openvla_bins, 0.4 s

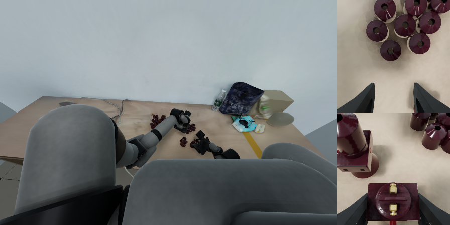R 183 216 707, -55 6 83, 71 -50 50, 47. L 98 120 742, 18 43 88, 83 42 -38, 39. Base. Camera 702, 0 -69 -72

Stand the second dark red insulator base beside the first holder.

128 128 128 128 128 128 113 147 130 133 128 116 115 110 128 128 128
